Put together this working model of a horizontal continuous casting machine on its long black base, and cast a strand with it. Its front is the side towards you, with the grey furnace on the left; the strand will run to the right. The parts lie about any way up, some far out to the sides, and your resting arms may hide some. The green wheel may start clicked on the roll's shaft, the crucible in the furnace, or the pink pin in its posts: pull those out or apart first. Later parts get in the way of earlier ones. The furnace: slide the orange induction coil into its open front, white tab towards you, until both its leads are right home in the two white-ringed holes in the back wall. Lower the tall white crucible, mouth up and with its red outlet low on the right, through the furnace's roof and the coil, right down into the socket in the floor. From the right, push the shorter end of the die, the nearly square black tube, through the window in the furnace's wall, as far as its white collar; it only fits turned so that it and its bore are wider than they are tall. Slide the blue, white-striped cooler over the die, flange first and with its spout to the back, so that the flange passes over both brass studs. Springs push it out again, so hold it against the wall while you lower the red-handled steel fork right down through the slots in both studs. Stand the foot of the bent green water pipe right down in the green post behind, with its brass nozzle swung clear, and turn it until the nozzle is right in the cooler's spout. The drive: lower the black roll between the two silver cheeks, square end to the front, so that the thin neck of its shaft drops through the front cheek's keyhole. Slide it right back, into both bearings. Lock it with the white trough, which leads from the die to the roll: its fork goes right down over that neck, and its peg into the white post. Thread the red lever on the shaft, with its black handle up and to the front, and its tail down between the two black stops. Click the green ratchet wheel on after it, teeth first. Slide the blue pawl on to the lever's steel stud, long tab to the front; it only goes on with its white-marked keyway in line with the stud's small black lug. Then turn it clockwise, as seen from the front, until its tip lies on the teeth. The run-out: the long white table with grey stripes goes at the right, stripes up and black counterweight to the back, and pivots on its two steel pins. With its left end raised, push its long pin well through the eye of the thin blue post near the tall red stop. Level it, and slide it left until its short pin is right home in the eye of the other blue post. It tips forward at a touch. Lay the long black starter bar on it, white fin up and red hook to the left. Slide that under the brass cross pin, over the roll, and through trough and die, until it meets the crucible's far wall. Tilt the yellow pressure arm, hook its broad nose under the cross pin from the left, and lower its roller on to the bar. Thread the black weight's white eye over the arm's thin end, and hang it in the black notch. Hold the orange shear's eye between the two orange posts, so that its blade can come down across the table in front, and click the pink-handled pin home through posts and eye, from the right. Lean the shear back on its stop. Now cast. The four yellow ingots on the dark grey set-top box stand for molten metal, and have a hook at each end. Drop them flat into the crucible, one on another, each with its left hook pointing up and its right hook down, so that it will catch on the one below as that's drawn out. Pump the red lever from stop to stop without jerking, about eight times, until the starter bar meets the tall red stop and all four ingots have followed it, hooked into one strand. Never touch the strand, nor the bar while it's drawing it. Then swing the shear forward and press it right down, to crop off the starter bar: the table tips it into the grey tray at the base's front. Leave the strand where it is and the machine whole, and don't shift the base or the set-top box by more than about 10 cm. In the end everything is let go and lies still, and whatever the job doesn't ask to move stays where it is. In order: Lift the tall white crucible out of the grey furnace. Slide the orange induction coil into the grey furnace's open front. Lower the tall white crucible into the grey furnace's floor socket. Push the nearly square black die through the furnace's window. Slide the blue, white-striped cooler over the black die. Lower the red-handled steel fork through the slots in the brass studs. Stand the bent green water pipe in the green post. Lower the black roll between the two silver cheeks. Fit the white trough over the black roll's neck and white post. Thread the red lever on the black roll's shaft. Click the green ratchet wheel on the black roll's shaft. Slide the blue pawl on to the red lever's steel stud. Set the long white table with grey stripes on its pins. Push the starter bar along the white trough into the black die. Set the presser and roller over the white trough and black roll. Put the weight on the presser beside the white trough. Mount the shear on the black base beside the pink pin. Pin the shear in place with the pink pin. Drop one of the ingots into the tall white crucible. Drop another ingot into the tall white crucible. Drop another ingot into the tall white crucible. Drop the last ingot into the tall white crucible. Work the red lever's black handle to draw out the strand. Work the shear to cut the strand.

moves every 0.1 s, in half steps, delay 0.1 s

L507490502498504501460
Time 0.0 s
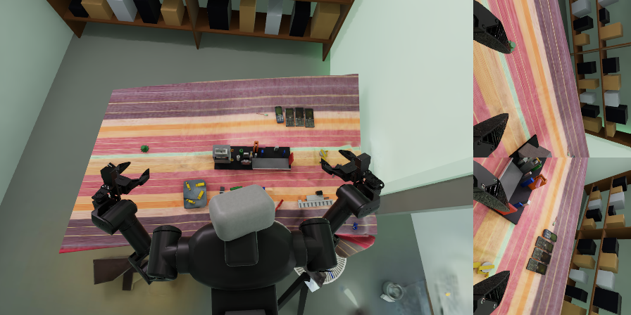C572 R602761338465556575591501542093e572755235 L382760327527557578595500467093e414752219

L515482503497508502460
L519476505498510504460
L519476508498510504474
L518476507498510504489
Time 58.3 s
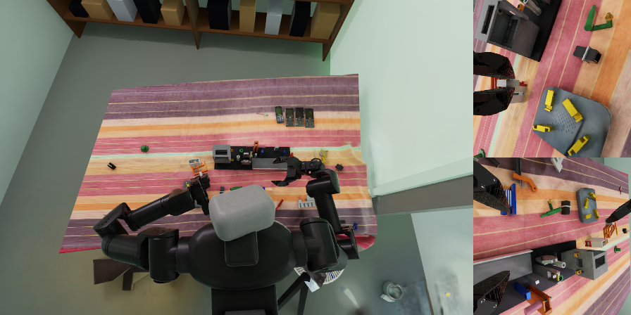C572 R536793322428569510514500599093e593747231 L450790318490589545406506468012e380725247

L520500500501508502490
L526498501501512502490
L532498499501512502490
L530500500502512503490
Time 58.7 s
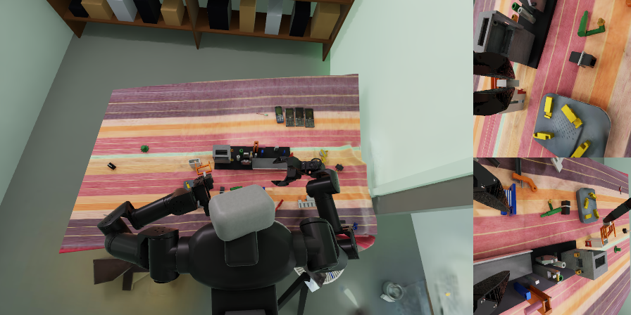C572 R536793322428569510514500599093e593747231 L455790318493588547404505474012e382727249

L531500501502512503490
L531500501502512503490
L520498503503508500490
L520500500501508502490
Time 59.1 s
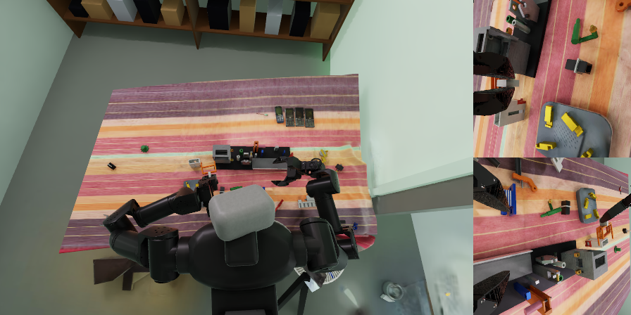C572 R536793322428569510514500599093e593747231 L460790318495587548402504482012e385730251

L523498500502512503490
L530498500501512502490
L527498502501510502490
L524500502501510502490
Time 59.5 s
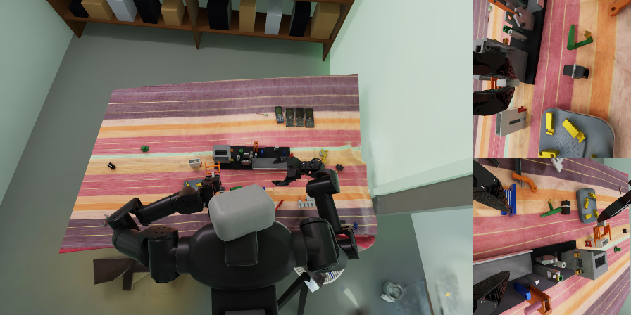C572 R536793322428569510514500599093e593747231 L465790317497587549401503489012e387731253

L521500501501508502490
L520500500503508500490
L518498501503508500490
L512500499
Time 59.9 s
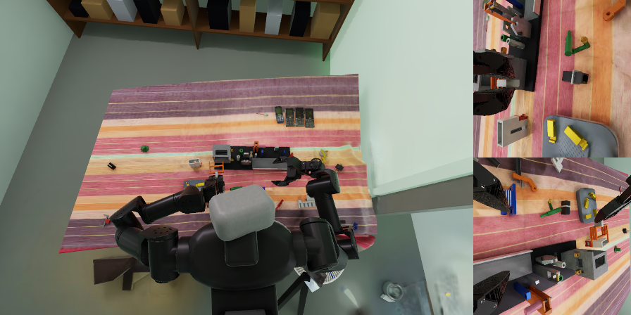C572 R536793322428569510514500599093e593747231 L469790317499587550400502495012e389733255

L509502506
L507504510501502502490
L507504510
L507504510501504502490
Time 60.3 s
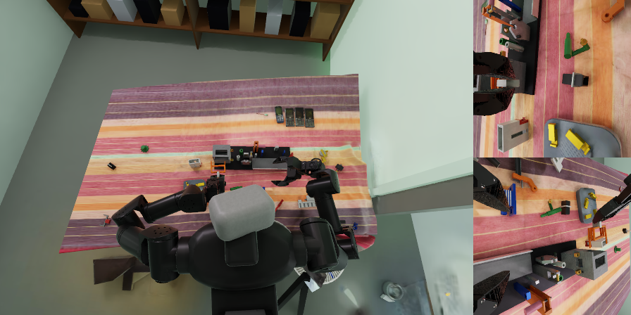C572 R536793322428569510514500599093e593747231 L471791318500586550400501497012e391734256

L506504508
L506502508
L508504507500502500490
L508504507
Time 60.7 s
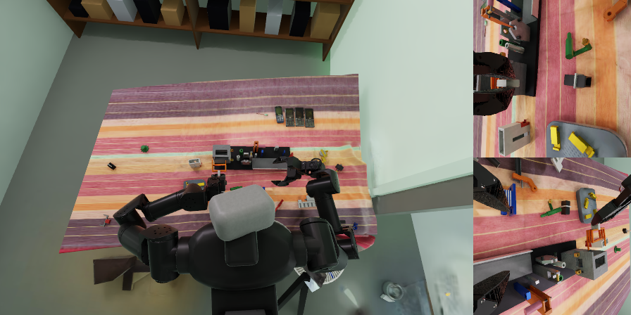C572 R536793322428569510514500599093e593747231 L472791320500586551400501499012e392734257

L506504508500504500490
L508504507
L505502506
L506504505501502502490
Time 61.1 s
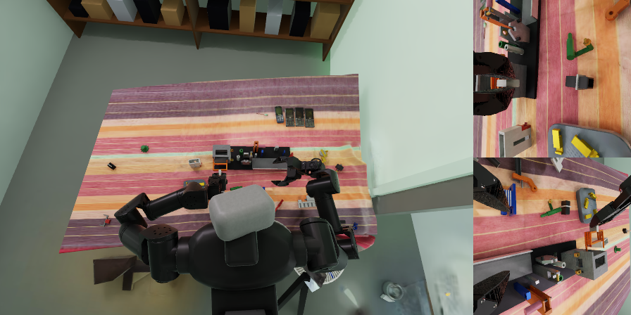C572 R536793322428569510514500599093e593747231 L473792321501586551400501500012e392734258

L508504507
L506504508500504500490
L502500506
hold
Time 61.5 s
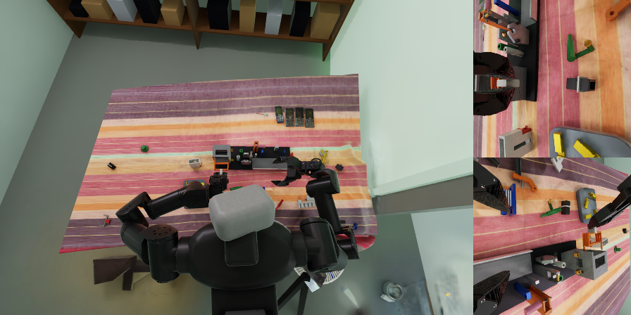C572 R536793322428569510514500599093e593747231 L474793322502586551400500502012e393735259

hold
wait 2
L500498503502500499490
L500498503504500495490
L500498513
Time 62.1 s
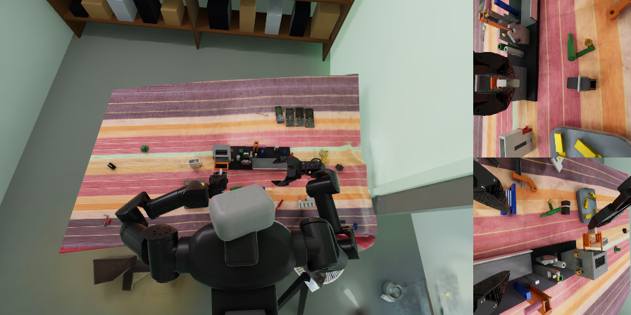C572 R536793322428569510514500599093e593747231 L474793323502586551400501503012e393734259

L499500518
L499500526
L502498519
L501498517
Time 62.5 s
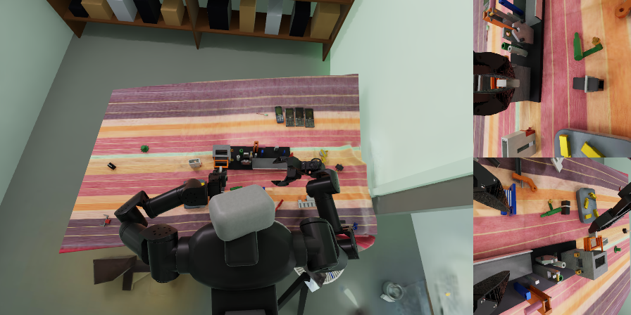C572 R536793322428569510514500599093e593747231 L474793326503585552400502503012e393734260

L502500516
L502500519
L502500516
L502498516
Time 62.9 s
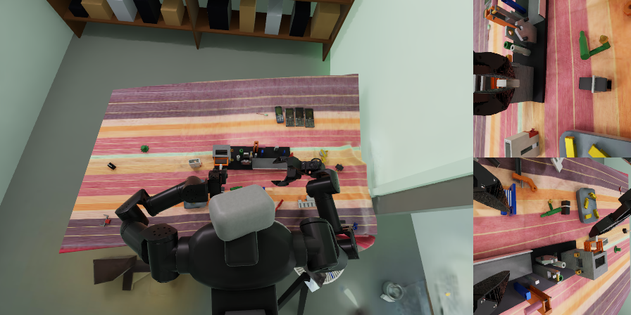C572 R536793322428569510514500599093e593747231 L474793329503585552400502503012e393734262

L500498510
L502498509
L502500509
L501500512
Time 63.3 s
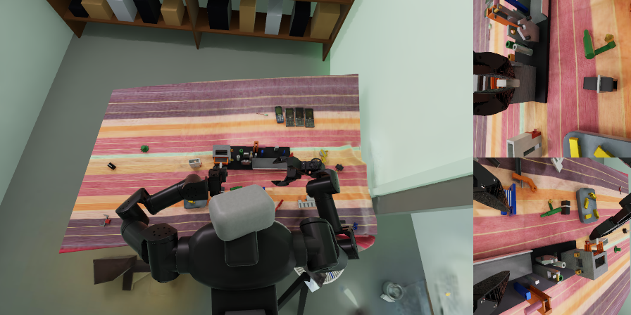C572 R536793322428569510514500599093e593747231 L474793331503585552400502503012e394733263

L501500512
L501500512
L503500510
L503498508
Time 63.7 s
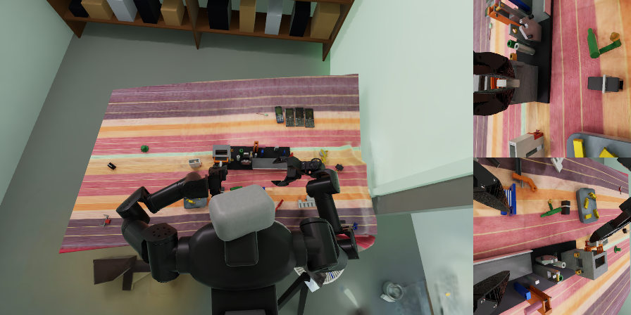C572 R536793322428569510514500599093e593747231 L474793333503585552400502502012e394733264

L503498508
L500498510
L500500510
L500500510
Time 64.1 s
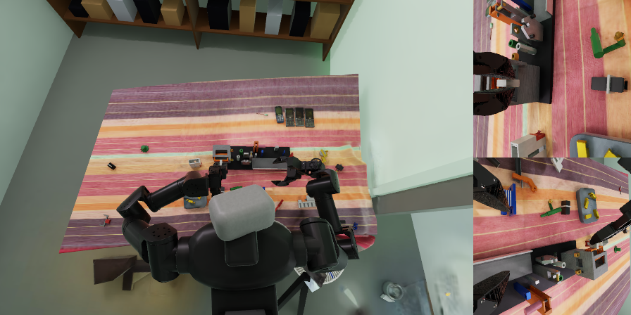C572 R536793322428569510514500599093e593747231 L474793335503585552400502503012e395733265

L503498510
L501498512
L499498508
L499498508
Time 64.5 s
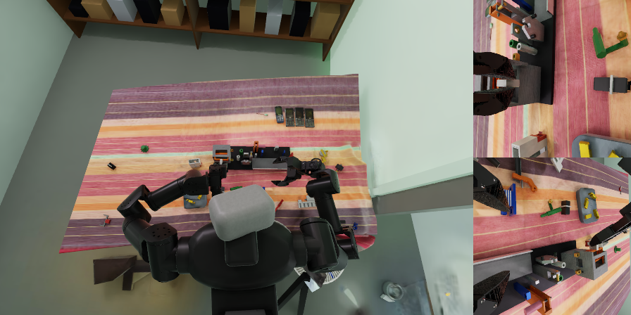C572 R536793322428569510514500599093e593747231 L474793336504586552400502503012e395733265

L499498506
L499498506
L499498506
L499498506
L499498506
L499498506
L499498506
L499498506
L499498506
L499498506
L499498506
L500498510
L500498513
L499498516
L499496518
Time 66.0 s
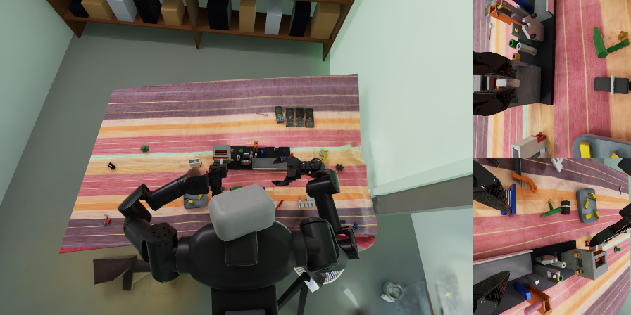C572 R536793322428569510514500599093e593747231 L474793336503586551400502503012e396733266

L501496517
L502498516
L501498514
L501498512
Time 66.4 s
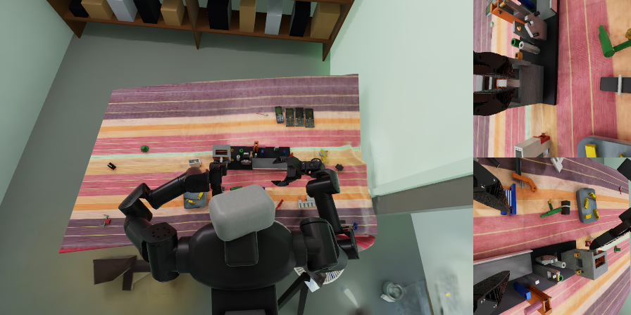C572 R536793322428569510514500599093e593747231 L474793339503586552400502503012e397733267

L501496512
L500494513
L500496510
L502496509
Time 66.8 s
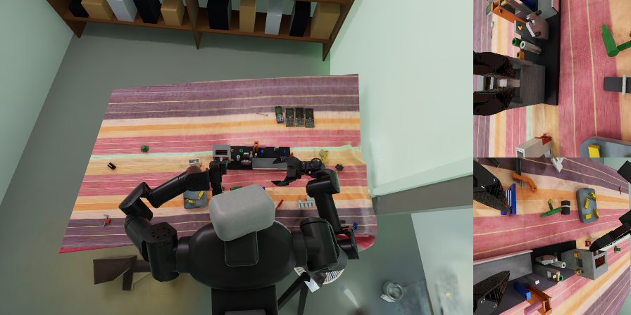C572 R536793322428569510514500599093e593747231 L474793340503586551400502503012e397733268

L500496507
L499496506
L501496504
L501496504
L501496504
L501496504
L501496504
L501496504
L501496504
L501496504
L500498503
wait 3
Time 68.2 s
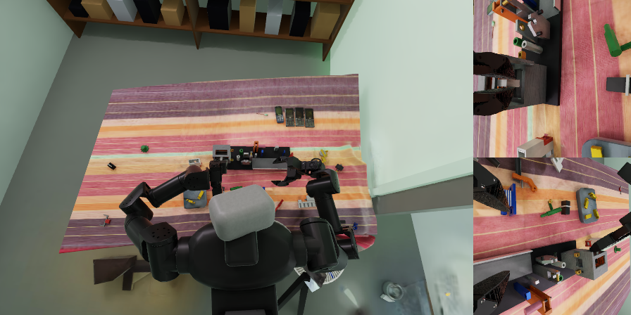C572 R536793322428569510514500599093e593747231 L474793341503586552400502503012e397733268

hold
L500498500500500500516
L500498500500500500516
L500500500500500500513
L503508490498502501506
L502508489
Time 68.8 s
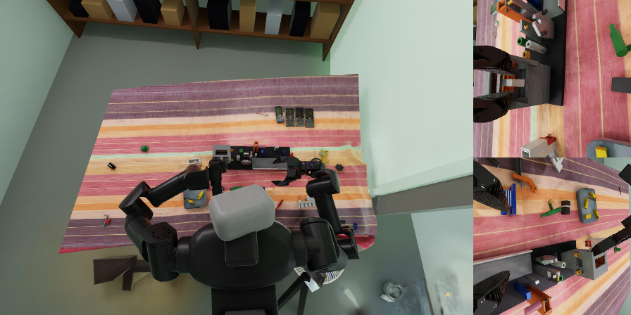C572 R536793322428569510514500599093e593747231 L474792342503585553400503502025e397733268

L502508489
L502508489
L501498484
L500486477
L499482476
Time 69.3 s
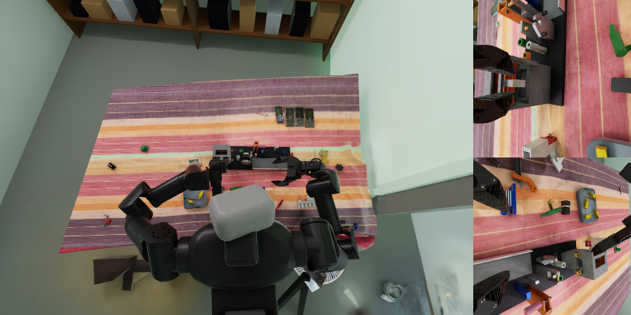C572 R536793322428569510514500599093e593747231 L474791341503585553400502502026e397732268

L499482476
L491486479494498499518
L484486479493496498518
L477486483493494498514
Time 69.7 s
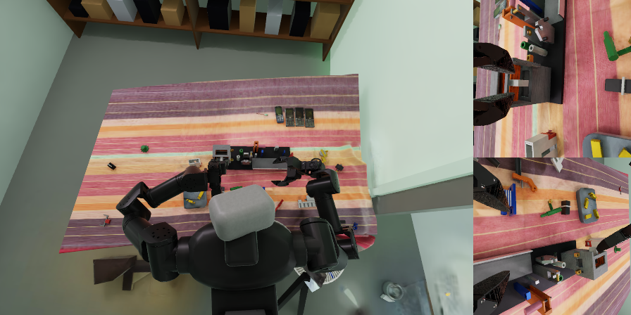C572 R536793322428569510514500599093e593747231 L473786338504585552400503501035e395731268

L478488481495496496506
L478488481495496496500
L481490482493496498500
L478498487492494496500
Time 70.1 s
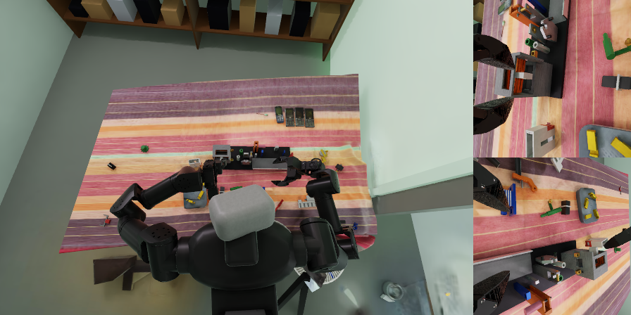C572 R536793322428569510514500599093e593747231 L469782337504586550400506498045e391729266

L471504492491492494500
L467508493491492494500
L468508494492492496500
L468510494492492496500
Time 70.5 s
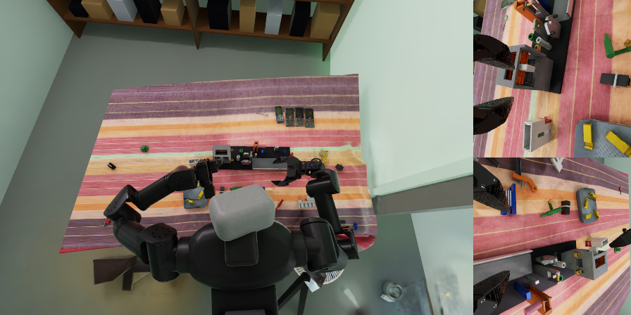C572 R536793322428569510514500599093e593747231 L464781336506588547401511492045e387726263

L468510494491492494500
L472510493492492496500
L472508493492492496500
L471510492491492494500
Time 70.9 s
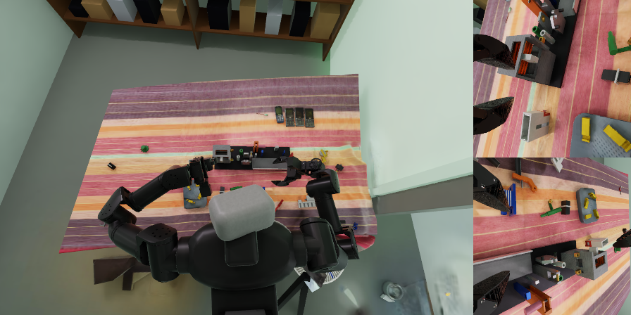C572 R536793322428569510514500599093e593747231 L459781337507590544402514486045e384723261

L465510497491492494500
L465510494491492494500
L465508494491490494500
L467510493491490494500
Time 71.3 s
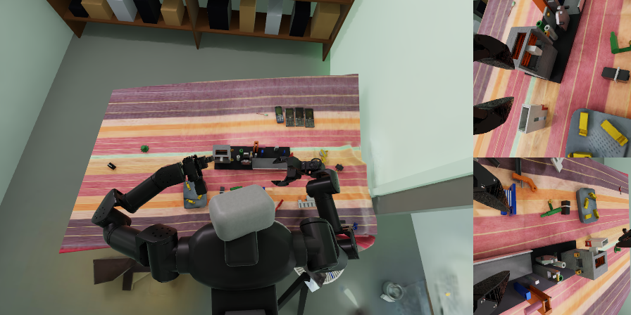C572 R536793322428569510514500599093e593747231 L454781337509591541404518480045e381720259

L478510494493494498500
L480510493491490494500
L476508491486486488500
L465508494483482488500
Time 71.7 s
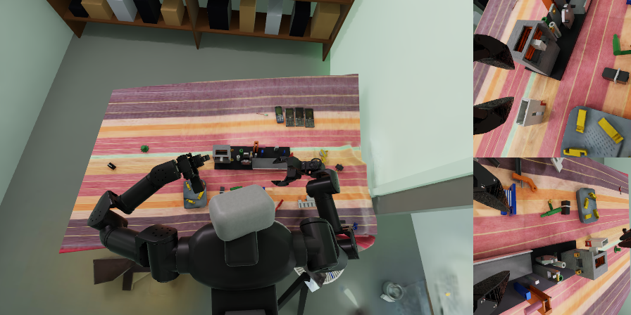C572 R536793322428569510514500599093e593747231 L450781337511592537407522472045e379718257

L474508495488488494500
L478510494487486490500
L476510491482478483500
L475508497487484490500
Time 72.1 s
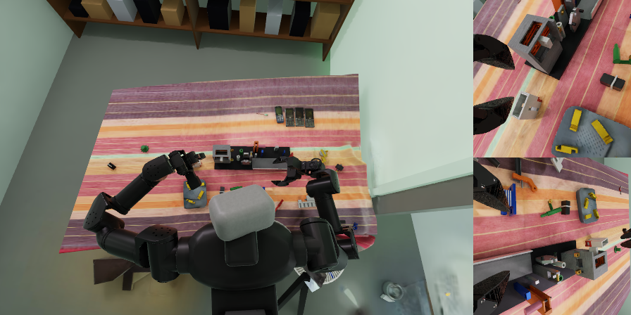C572 R536793322428569510514500599093e593747231 L445781338516594530413528460045e377716255

L481508495486484488500
L480508490479478483500e498504491
L471508495478472481500e499504488
L474510495478472481500
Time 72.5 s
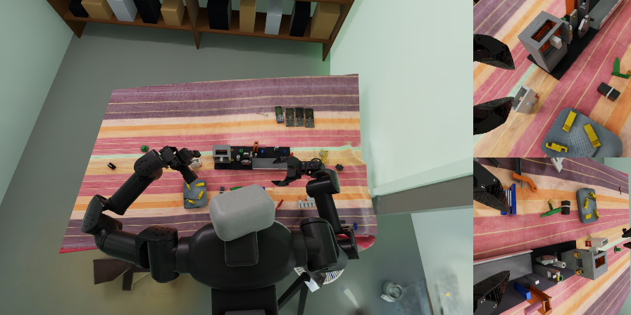C572 R536793322428569510514500599093e593747231 L441781338522595523423532445045e376715254

L475510494478474481500
L472510493477474480500
L474510495479472479500
L472512496480472480500
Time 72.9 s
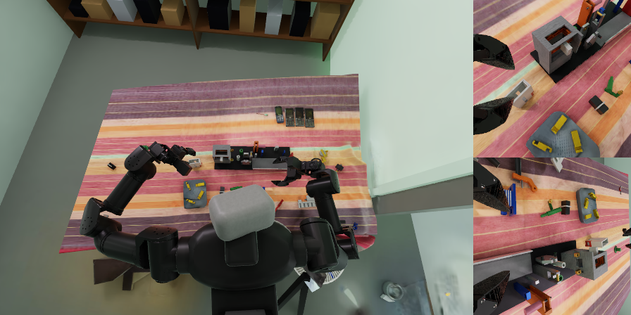C572 R536793322428569510514500599093e593747231 L437781338533593515440533427045e376715252

L474512492478474481500
L475512494477474480500
L475512494477474480500
L475512494478474481500
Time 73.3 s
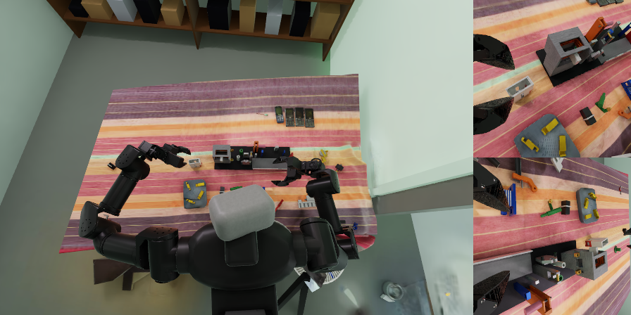C572 R536793322428569510514500599093e593747231 L432782339544589510461529413045e375714251

L485510494486484488500
L487510492487486490500
L488508491485482484500
L487510492485482487500
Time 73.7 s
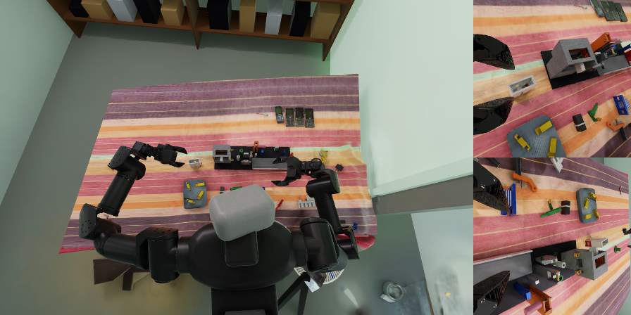C572 R536793322428569510514500599093e593747231 L429783339552585508476524406045e375715251

L487510492486484488500
L490508493488486487500
L487510492487488490500
L491510492487488490500
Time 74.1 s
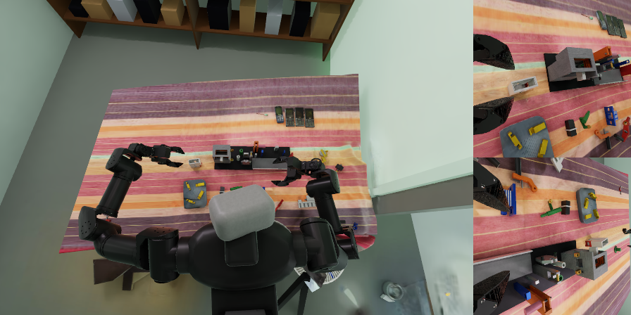C572 R536793322428569510514500599093e593747231 L426783339558581508489518402045e375715250

L495508494490488490500
L492508493490490490500
L492506493490490490500
L492506493490490490500
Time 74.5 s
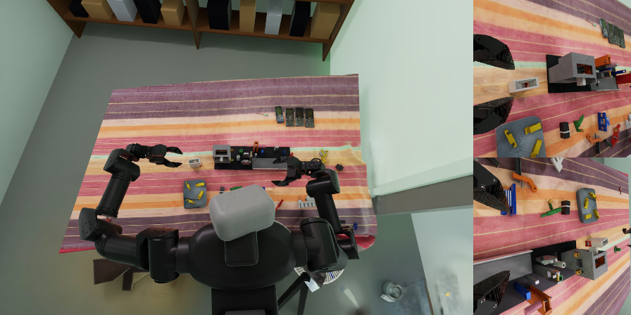C572 R536793322428569510514500599093e593747231 L424784339562578508498513401045e376716249

L494508492490490490500
L494508492490490490500
L494508492488490491500
L492508493488490491500
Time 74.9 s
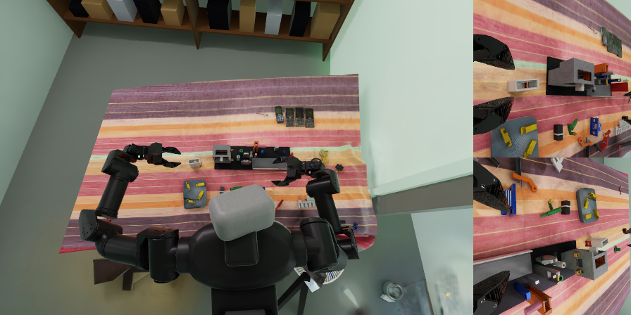C572 R536793322428569510514500599093e593747231 L422784340566574509506507400045e376717249

L494506495490488490500e506514495
L494506495490490490500e505514494
L500506493494494492500
L500504493
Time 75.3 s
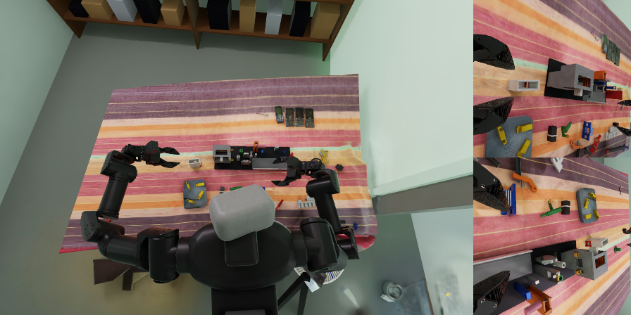C572 R536793322428569510514500599093e593747231 L420785340570571510513501401045e377719249

L501504492
L502502493
L504504492
L504504492
L504504492
L504502492
L504502492
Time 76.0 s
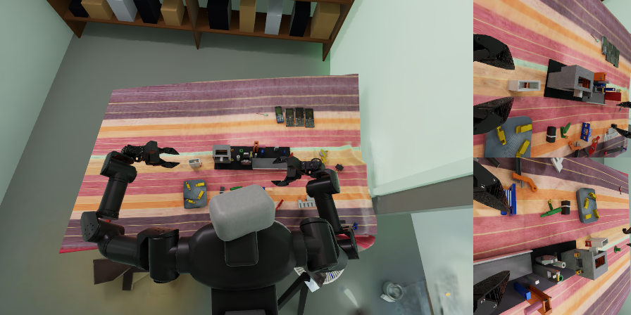C572 R536793322428569510514500599093e593747231 L420785340570570511514501401045e377719248

L502502496
L502502496
L502502496
L504502495
L504502495
L502502496
L502504496
L502504496
L504502495
L504502495
L504502495
L501502494
L501502494
L502504496
L502504496
L502502496
L502502496
L502502496
L502502496
L502502496
L502502496
L502502496
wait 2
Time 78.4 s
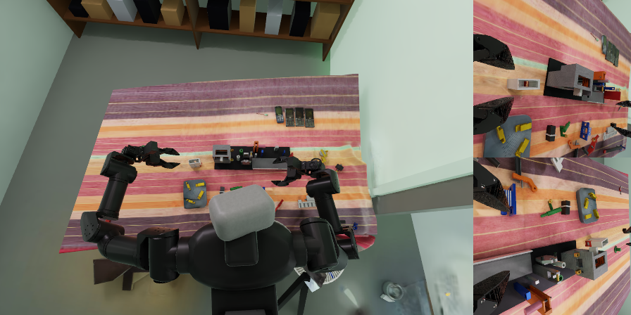C572 R536793322428569510514500599093e593747231 L421785339571570510514500401045e377719248

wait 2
L508508501
L517516502
L522522503
L521522504
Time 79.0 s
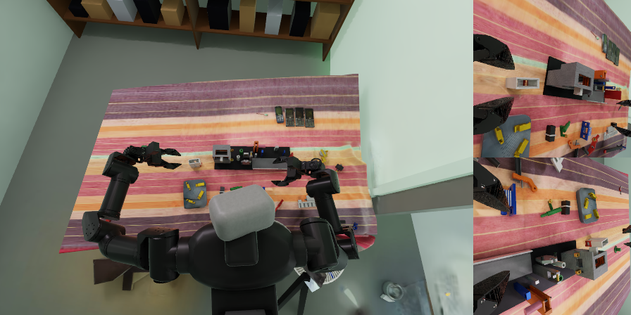C572 R536793322428569510514500599093e593747231 L423787339571570510514500401045e377720249

L521522504
L514516505
L512516506
L513518508
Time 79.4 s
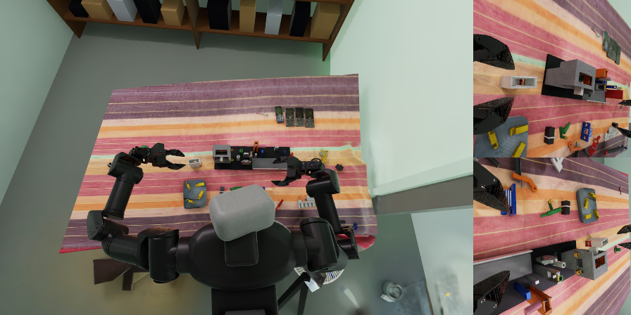C572 R536793322428569510514500599093e593747231 L427791339571570509513500401045e379722249

L519522505
L519522505
L519522505498500501500
L512516503
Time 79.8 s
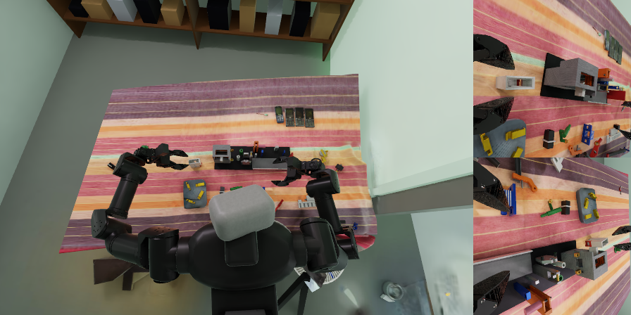C572 R536793322428569510514500599093e593747231 L430795340571570509513500401045e381725250

L514516505
L515520506
L519522505
L511514504
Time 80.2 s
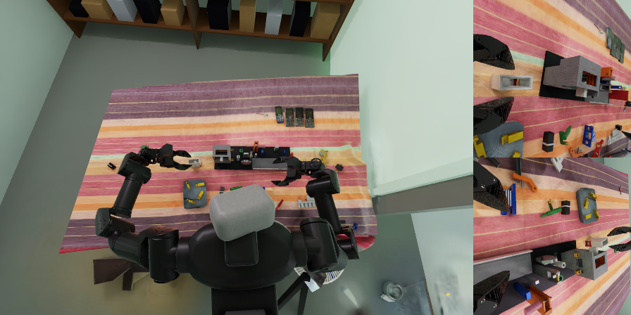C572 R536793322428569510514500599093e593747231 L434798340571570509513499401045e383727252

L509512506
L509514506
L511514504
L506510505
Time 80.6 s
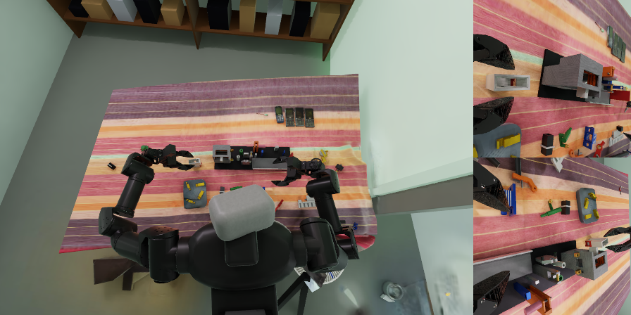C572 R536793322428569510514500599093e593747231 L436801340571570509513499401045e384728252

L502506506501498502460
L498502504501498502460
L498500501500500500464
L498500501498500501474
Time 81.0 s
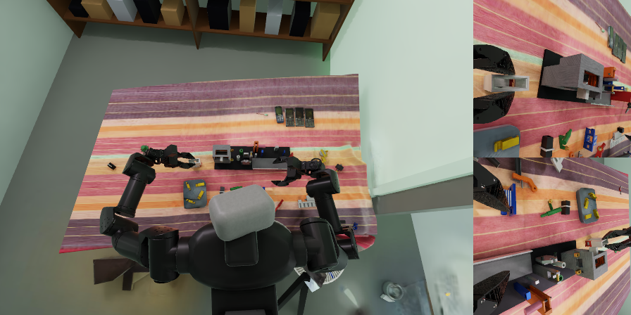C572 R536793322428569510514500599093e593747231 L437802341571570509513499401027e385729252

L497502502500498500474
L500502503501498502474
L500488503
L498476501
